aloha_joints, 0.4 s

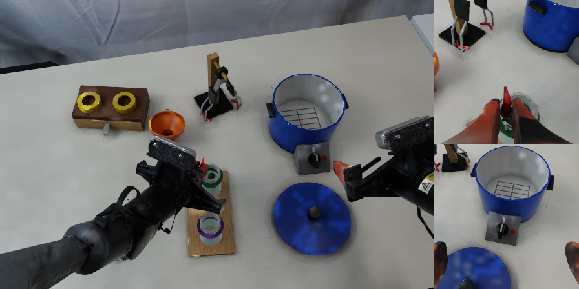R joints 4 45 -22 9 24 -10, 236 -266 196, 76 11 -65, 14 -99 -1, 99. L joints -35 103 -40 3 -23 -8, 317 3 111, 61 -56 -56, -65 -76 5, 8. Camera -9 39 743, 50 -11 -86, -21 -98 0
[-0.616, 1.792, -0.695, 0.050, -0.399, -0.142, 0.08, 0.076, 0.778, -0.391, 0.162, 0.427, -0.177, 0.99]

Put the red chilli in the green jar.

[-0.637, 1.861, -0.671, 0.045, -0.621, -0.078, 0.06, 0.076, 0.778, -0.391, 0.162, 0.427, -0.177, 1.00]
